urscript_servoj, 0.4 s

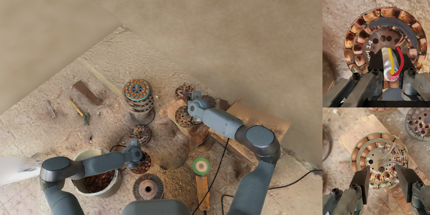R joints 23 61 -89 66 136 -25 31, 674 -186 242, 40 5 -91, 0 -100 -6, 37. L joints 2 -56 76 -87 -129 15 -52, 442 116 102, 19 -1 -98, -1 -100 1, 13. Camera 38 -19 1558, 45 -1 -89, -4 -100 -1
servoj([0.3973, 1.0598, -1.5448, 1.1556, 2.3662, -0.4314, 0.5389]) # right
rq_move(162) # right
servoj([0.0325, -0.9810, 1.3249, -1.5103, -2.2556, 0.2576, -0.9017]) # left
rq_move(222) # left

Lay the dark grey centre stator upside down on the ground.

servoj([0.4209, 1.0710, -1.5920, 1.1564, 2.3947, -0.4127, 0.5197]) # right
rq_move(165) # right
servoj([0.0445, -0.9971, 1.3314, -1.4708, -2.2375, 0.2488, -0.8893]) # left
rq_move(255) # left
